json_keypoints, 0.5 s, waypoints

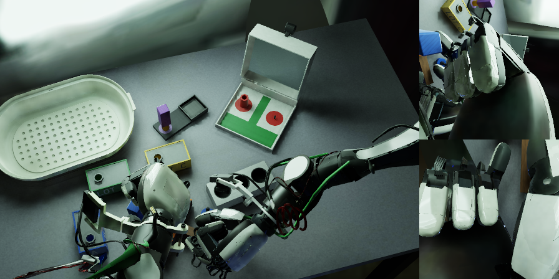R 313 70 44, 38 39 -84, 71 -70 -1, 24, tips 42 98 68, 45 49 72, 24 75 5, 38 73 -10, 51 70 -25. L 348 164 157, 13 12 -98, 72 -69 1, 21, tips 35 -92 74, 37 -45 76, 22 -73 12, 37 -72 -1, 51 -71 -14. Camera -18 164 1008, 46 -17 -87, -35 -94 0
{"right": {"points": [268.1, 22.3, 144.8, 297.6, 84.9, 44.4, 329.0, 54.1, 44.0], "thumb": [41.7, 98.2, 68.0], "index": [45.1, 48.6, 72.5], "middle": [24.1, 75.0, 4.9], "ring": [38.0, 72.6, -9.9], "little": [50.8, 69.5, -25.4]}, "left": {"points": [332.2, 149.9, 275.5, 362.5, 150.1, 157.6, 333.1, 178.3, 157.1], "thumb": [34.9, -91.9, 73.8], "index": [37.2, -45.0, 76.3], "middle": [22.0, -72.8, 12.2], "ring": [37.0, -72.0, -0.6], "little": [51.4, -70.6, -13.8]}}

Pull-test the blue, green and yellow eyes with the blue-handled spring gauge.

{"right": {"points": [286.0, 15.6, 183.0, 302.4, 78.8, 79.1, 334.4, 39.0, 72.7], "thumb": [41.7, 97.8, 67.9], "index": [45.1, 48.2, 72.6], "ring": [38.1, 72.7, -9.8]}, "left": {"points": [358.7, 133.5, 307.0, 386.3, 128.9, 189.8, 371.5, 145.5, 187.8], "thumb": [35.0, -92.1, 73.7], "index": [37.2, -44.8, 76.3]}}
